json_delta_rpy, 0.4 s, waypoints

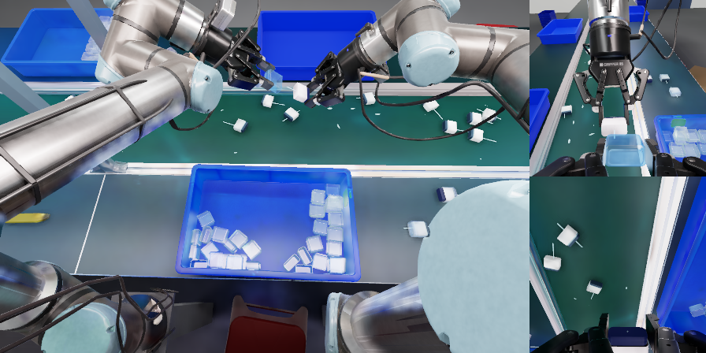R 542 -105 233, -1 61 -79, -100 -1 0, 43. L 530 1 310, -2 -79 -62, -100 4 -3, 43. Camera 74 -7 765, 41 2 -91, 2 -100 -1

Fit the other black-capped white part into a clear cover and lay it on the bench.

{"right": {"position": {"x": -2.5, "y": 37.9, "z": 53.0}, "rotation": {"roll": 2.5, "pitch": 0.0, "yaw": -0.5}, "grip": 0.03}, "left": {"position": {"x": 9.4, "y": 12.5, "z": 34.9}, "rotation": {"roll": -3.2, "pitch": 1.8, "yaw": 2.9}, "grip": 0.05}}
